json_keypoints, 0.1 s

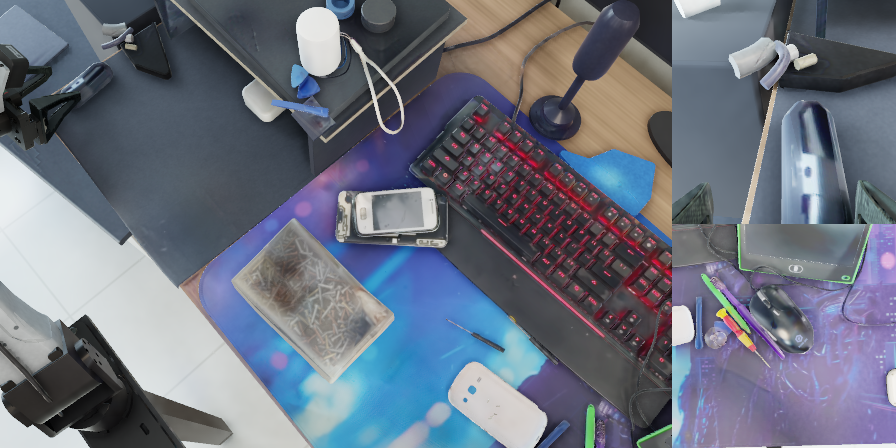R 276 -278 311, 44 0 -90, -2 -100 -1, 98. L 189 629 33, 93 14 -35, 13 -99 -4, 59. Camera 159 8 746, 24 27 -93, 75 -66 0
{"right": {"points": [222.3, -278.5, 418.9, 276.8, -219.1, 312.2, 274.3, -337.3, 310.7]}, "left": {"points": [78.1, 612.3, 75.2, 194.5, 589.7, 31.6, 184.2, 667.5, 34.7]}}

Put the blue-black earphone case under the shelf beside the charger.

{"right": {"points": [222.3, -278.4, 419.1, 277.1, -219.0, 312.5, 274.4, -337.1, 310.8]}, "left": {"points": [83.7, 603.8, 60.3, 198.9, 578.4, 15.5, 189.3, 655.8, 14.7]}}
